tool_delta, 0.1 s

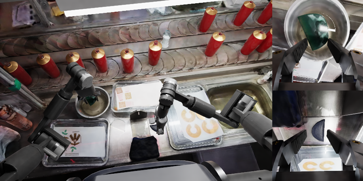R 118 973 255, 0 100 -5, -13 5 99, 56. L -256 938 400, 0 100 0, 96 -1 29, 55. Camera 1171, 0 90 44, 100 0 0

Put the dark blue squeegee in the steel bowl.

R494505517500499500501 L496499532501499500459
